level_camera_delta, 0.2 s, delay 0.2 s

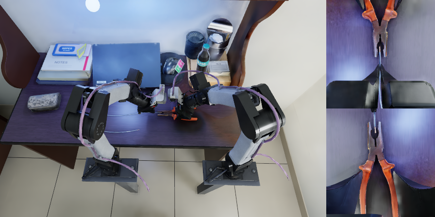R 68 833 427, -73 68 3, 4 0 100, 59. L -48 824 427, 69 73 0, -1 0 -100, 1. Camera 858, 0 88 47, 100 0 0

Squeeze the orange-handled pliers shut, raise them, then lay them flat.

R500500500500500500499 L498503497498499502499
